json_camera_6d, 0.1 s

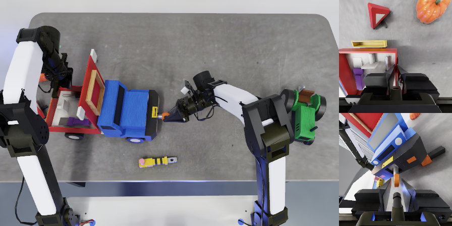R -11 18 847, -88 42 24, 6 -40 91, 24. L -353 -93 843, -1 40 91, 4 -91 40, 4. Camera 835, 1 -41 -91
{"right": {"position": [-0.011, 0.018, 0.847], "rotation": [-0.481, -0.813, -0.329, 0.057, -0.404, 0.913], "gripper": 0.024}, "left": {"position": [-0.353, -0.093, 0.843], "rotation": [-0.999, -0.038, 0.011, 0.039, -0.914, 0.404], "gripper": 0.004}}

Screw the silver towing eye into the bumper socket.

{"right": {"position": [-0.008, 0.013, 0.845], "rotation": [-0.437, -0.806, -0.399, 0.170, -0.510, 0.844], "gripper": 0.038}, "left": {"position": [-0.353, -0.093, 0.843], "rotation": [-0.999, -0.037, 0.011, 0.039, -0.914, 0.404], "gripper": 0.000}}
